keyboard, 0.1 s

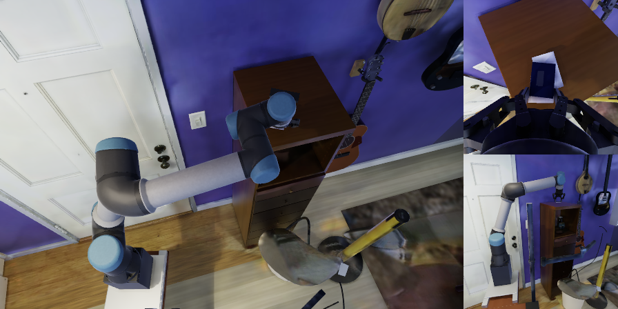R 170 872 656, 12 88 47, 97 0 -25, 49. Camera 1325, 0 86 51, 100 0 0

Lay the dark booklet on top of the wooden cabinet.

> f4 x40
